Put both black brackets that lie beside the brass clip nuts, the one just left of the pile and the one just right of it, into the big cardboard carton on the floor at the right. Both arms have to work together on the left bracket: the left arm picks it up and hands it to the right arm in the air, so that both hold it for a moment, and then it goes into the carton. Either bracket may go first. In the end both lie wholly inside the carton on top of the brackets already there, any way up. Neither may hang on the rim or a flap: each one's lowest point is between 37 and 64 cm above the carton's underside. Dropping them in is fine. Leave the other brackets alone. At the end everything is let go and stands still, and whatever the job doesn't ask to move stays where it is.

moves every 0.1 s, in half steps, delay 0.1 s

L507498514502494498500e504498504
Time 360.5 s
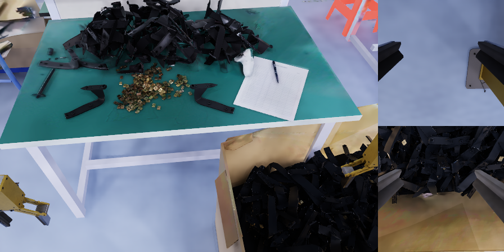C550 R627702361500600499600500504090e662651325 L388701330500600502600500504092e352655303

R502500504 L530486555508476492500e517494519
R504500502 L555472609515454483500e534486538
L573454657521436477500e550478552
L578432692525422473500e563466565
L572410715527414469500e573452569
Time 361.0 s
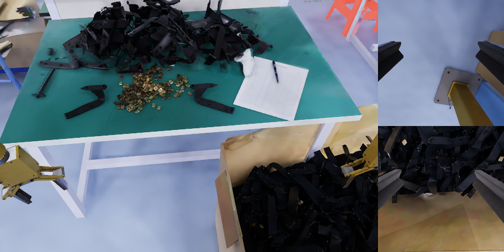C550 R627702361500600499600500505090e662651325 L400695356510598515589485542092e360651310

L558390723529414469500e579440568
L538376718531416471500e581432564
L519366697533422475500e580428554
L504364668533432479500e572426543
L498376632529446483500e561432531
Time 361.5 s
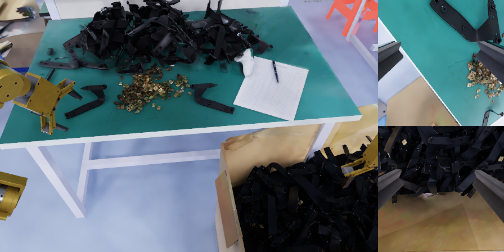C550 R627702361500600499600500505090e662651325 L409666411508586550528450582092e378637325

L492400592523460487500e547446520
L494434552514476493500e530466511
L499472520506492498500e512484505
L500490504
hold
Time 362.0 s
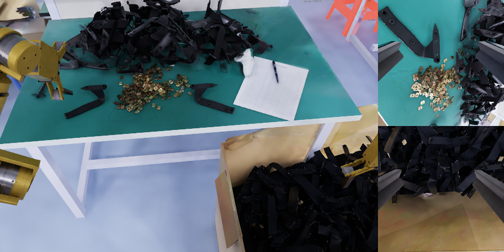C550 R627702361500600499600500505090e662651325 L408650428500578563503437578092e387627329

hold
hold
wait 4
L502514510e502504500
L507544532e506516498
L508582552498498498500e512528497
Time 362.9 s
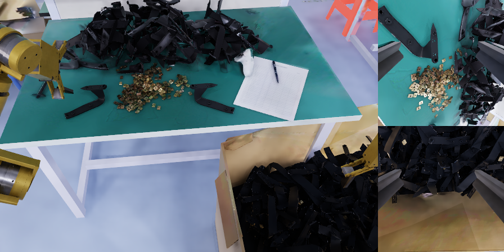C550 R627702361500600499600500505090e662651325 L408651430500577564503436577092e388628329

L503606558e516536495
L498604548e514536495
L499574528e510526496
L500536510e504512498
L500510502
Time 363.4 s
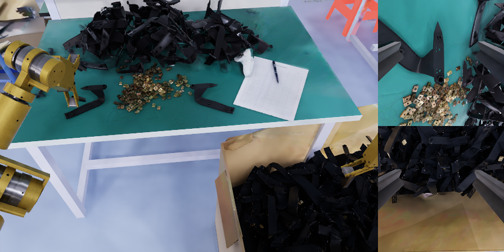C550 R627702361500600499600500505090e661651325 L408671442500578563502437578092e390635328

hold
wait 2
R488500509502502502500e492502504
R458500534510510506500e474510509
R417496566519522513500e449520516
R378488591527530521500e423528521
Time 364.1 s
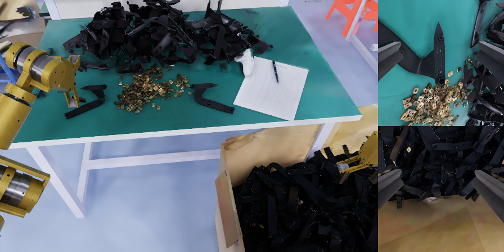C550 R622703366498600504600502498090e657652326 L408671442500578563502437578092e391635328

R343472609531536529500e399532522
R319450618532544537500e379530521
R303424617532548547500e363524514
R301400609532552553500e354518505
R310380596525552559500e346508497
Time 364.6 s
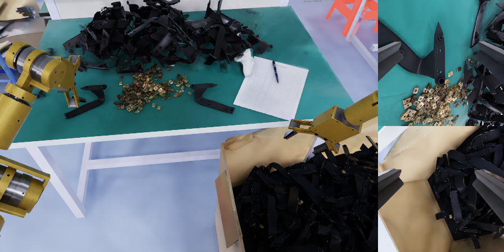C550 R581690396477589538584538462090e630658330 L408671442500578563502437578092e391635328

R324368578521550561500e348498487
R345364561515548561500e355488479
R370368544511542559500e367480472
R397380529508536552500e383478469
R421402516504528544500e405476470
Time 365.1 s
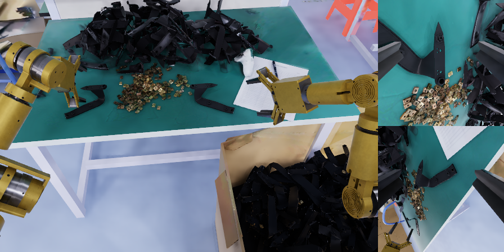C550 R545658415461564566529577443090e596657326 L408671442500578563502437578092e391635328

R446426508502520534500e431480475
R468458501501512520500e459486484
R484484499500504508500e482492493
R494496500
hold
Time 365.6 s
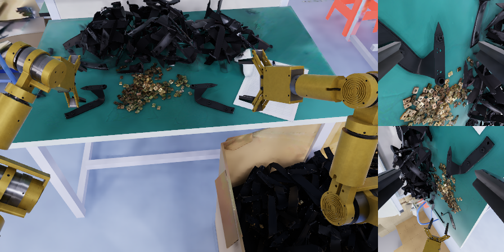C550 R535645417458554573505581442090e583654321 L408671442500578563502437578092e391635328

hold
hold
R487518515e510508500
R466558545500502500500e530524501
R464576548e536528502
R487552523e520516501
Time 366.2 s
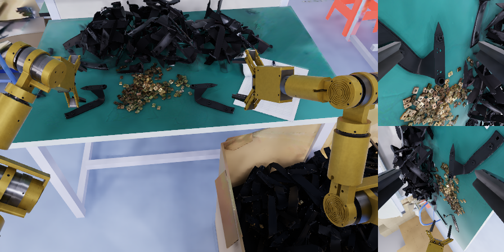C550 R530650423458553574503582443090e585656322 L408671442500578563502437578092e391635328

R500518506
R500502500
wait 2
R498506510e498496502
R487524529496498500500e500490506
R476546549494494500500e501484512
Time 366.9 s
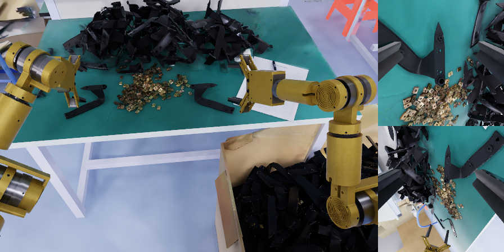C550 R529656427459554573504581442090e588657322 L408671442500578563502437578092e391635328

R473558559494492500500e505480516
R475568557492492502500e505480516
R482560547492494502500e503480514
R491540530494498502500e504486510
R495516512e502494504
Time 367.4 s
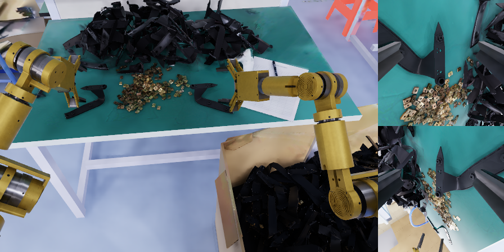C550 R522670439454558567507578437090e588653325 L408671442500578563502437578092e391635328

R500504502
hold
hold
hold
R496506508500500500460 L502508504502500502460
R491512518500500500460 L502516508502500504460
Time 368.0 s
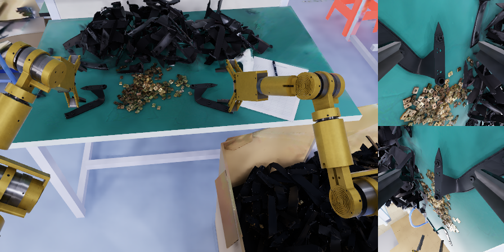C550 R522672441454558567507577437086e588653325 L408672442499578563502437578088e391635328

R489516520500500500460 L502520510500500502460
R487514517500500500467 L501518512500500500472
R487516517500500500484 L499518512500500500489
R489510512500498502494 L500512508
R489510512 L500512508
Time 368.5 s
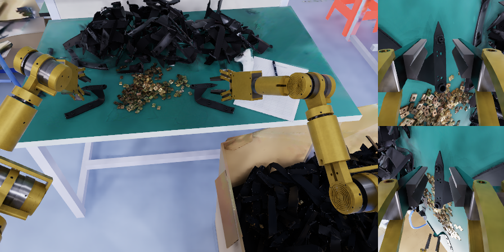C550 R519675445454558567506578437030e588650326 L408676445499577564503437577036e392636328

R491514518 L501514512
R487516517 L501516512
R487514515 L500514510
R489512516 L500512510
R494506508500500500469 L500506506498500500464
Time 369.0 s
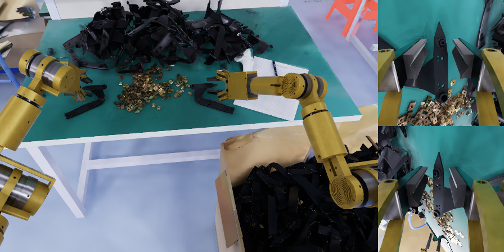C550 R517679450453558567506578437030e587647328 L408679448498577563503437577036e393636328

R496500502500500500469 L500502500500500500464
R498498500500500500480 L502498500500500500476
R500500500500500500486 L500502500500500500485
R500498500500500500486 L500500500500500500485
R500500500500500500486 L500500500500500500485
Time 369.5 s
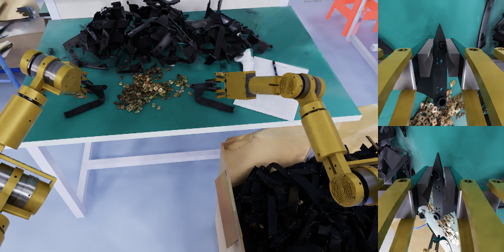C550 R516680451453558567506578437014e587645328 L409680448499577563503437577016e394635329

R500488496 L500488498
R500476494 L500476494
R500470494 L500470494
R500470494 L500470494
R500470494 L500470494
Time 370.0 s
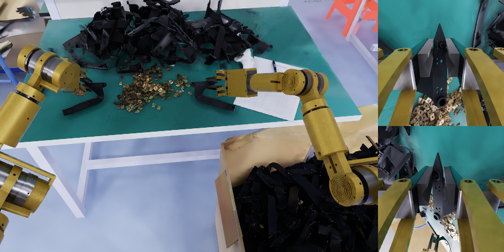C550 R516676449453558567506577437014e587645328 L409676447498577563504437577016e394634329

R500470494 L500470494
R500470494 L502470494
R500470494 L502470494
R500480498 L500482498
R500492500 L500492500
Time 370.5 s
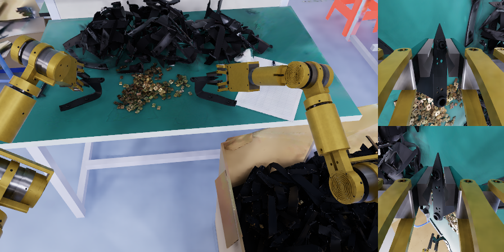C550 R517669448453558567506577437014e586643329 L409669446498577564504437577016e394631330

hold
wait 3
R506492502502500498490e504498502
R520468509508498496490e518498509
R535436514516496493490e537500518
R550412512523494489490e557500525
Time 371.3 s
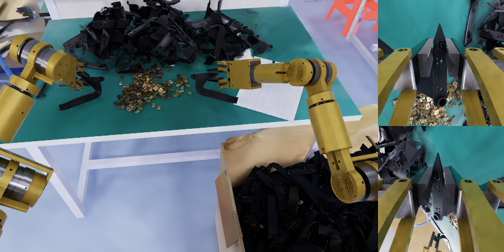C550 R518664448453556568508580440014e589643330 L409668446498577564504436577016e394631330

R554400498529488483490e577500529
R551404474531482475490e593500530
R546428446529476467490e607496527
R540466418528470461490e619492523
R543516390522466453490e629488516
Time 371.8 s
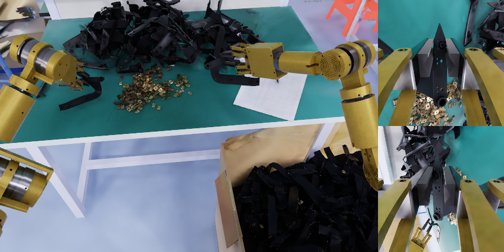C550 R527643439450548572533587465014e610642336 L409668446498577564504436577016e394631330

R556572366514462445490e634482508
R575616351505462440490e632478498
R601650342497464438490e627474488
R625662335491466440490e621474479
R647660338485470443490e611474473
